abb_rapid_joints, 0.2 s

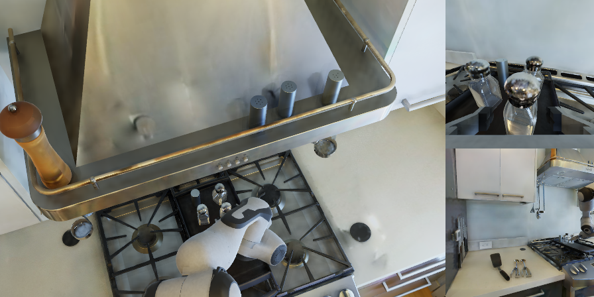R joints 8 39 -37 -119 123 122 -94, 605 -222 114, 82 27 -50, 31 -95 1, 67. Camera -1 -2 1566, 50 -17 -85, -33 -94 -1
MoveAbsJ [8.3,39.3,-36.9,-119.0,123.5,122.3,-94.0], vmax, fine, tool0;
g_MoveTo 67.4;

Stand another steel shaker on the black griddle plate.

MoveAbsJ [9.9,30.9,-40.4,-124.9,118.2,123.3,-93.0], vmax, fine, tool0;
g_MoveTo 67.0;
